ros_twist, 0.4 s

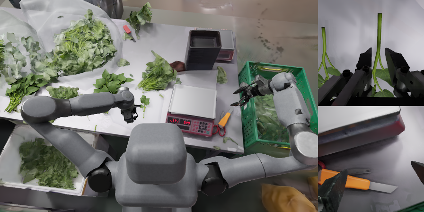R 476 -455 139, 17 47 -87, 94 -35 0, 88. L 394 184 47, 16 4 -99, -22 98 1, 20. Camera -86 -6 1095, 47 1 -88, 2 -100 0

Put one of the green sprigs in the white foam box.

right_twist: {linear: {x: 0.000, y: 0.000, z: 0.000}, angular: {x: 0.00, y: 0.00, z: 0.00}}
right_gripper: {position: 0.088}
left_twist: {linear: {x: -0.064, y: 0.120, z: 0.037}, angular: {x: -0.03, y: 0.07, z: 0.40}}
left_gripper: {position: 0.014}
